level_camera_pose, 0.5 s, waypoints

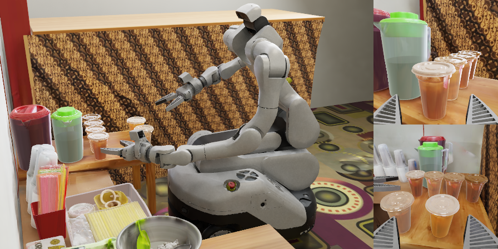R -124 670 2114, -80 37 -48, -51 0 86, 102. L -335 760 1795, -77 14 63, 63 0 78, 104. Base. Camera 908, 0 34 94, 100 0 0
R469668779420537452449500586102 L416690699423514563563500578104 B500500500

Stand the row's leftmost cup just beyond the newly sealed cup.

R469668778420537452448500586104 L406691706423514562563499578104
